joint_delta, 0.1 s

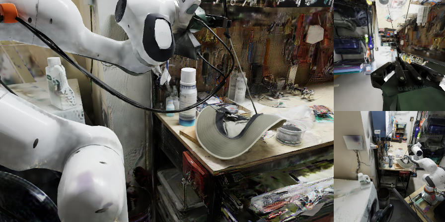R joints -49 -53 41 -154 8 190 26, 518 -60 460, 88 -46 -13, 47 88 2, 9. Camera -291 -325 504, 80 47 -37, 51 -86 0

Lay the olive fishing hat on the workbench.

R474488530476511530517491
